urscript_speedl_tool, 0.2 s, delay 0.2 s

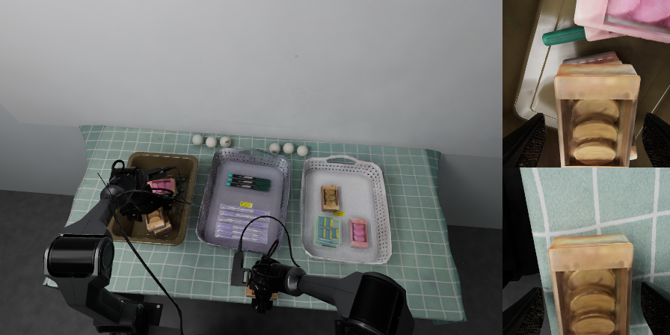R 48 960 142, 1 100 0, 10 0 99, 72. L -281 910 345, -1 100 -1, 95 1 30, 73. Camera 980, 1 87 49, 100 -2 0

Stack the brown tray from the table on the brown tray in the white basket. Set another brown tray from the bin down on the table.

speedl(in_tool([0.002, -0.002, -0.001, 0.01, -0.03, 0.00]), a=5) # right
rq_move(80) # right
speedl(in_tool([0.001, -0.001, 0.002, 0.01, -0.04, 0.01]), a=5) # left
rq_move(72) # left
